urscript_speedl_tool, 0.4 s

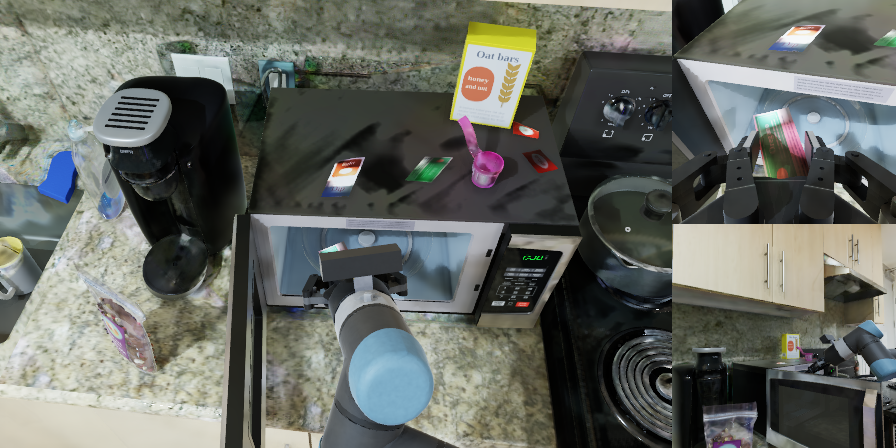R 16 657 442, -13 57 81, 99 0 16, 41. Camera 920, 0 78 62, 100 0 0

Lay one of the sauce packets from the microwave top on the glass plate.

speedl(in_tool([-0.075, 0.003, 0.099, -0.22, 0.01, 0.15]), a=5)
rq_move(251)
